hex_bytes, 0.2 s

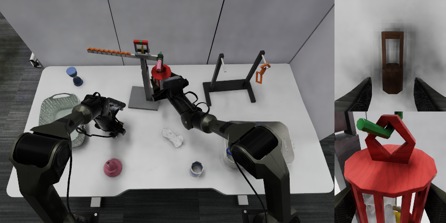R -25 694 504, -49 16 86, 87 -1 49, 70. L -222 821 336, 0 100 -1, 88 0 -47, 47. Camera 857, 0 89 46, 100 0 0

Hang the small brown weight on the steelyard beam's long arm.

800800800800800800B3F7FF80084180080080084D
